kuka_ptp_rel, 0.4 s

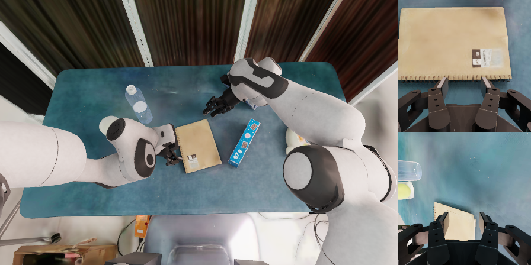R joints -12 58 25 -78 25 118 -75, 663 -24 49, -24 67 -70, 23 -66 -71, 45. L joints 40 29 -50 -146 -16 175 38, 474 101 45, 13 -40 -91, -95 -33 1, 50. Camera 199 -22 869, 41 4 -91, 7 -100 -2

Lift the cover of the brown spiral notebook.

R: PTP_REL {A1 0.87, A2 0.79, A3 -0.30, A4 -0.02, A5 0.25, A6 0.96, A7 -0.31}
R: GRIP(45.1)
L: PTP_REL {A1 -1.97, A2 2.00, A3 2.10, A4 0.62, A5 -0.14, A6 1.55, A7 0.90}
L: GRIP(50.1)
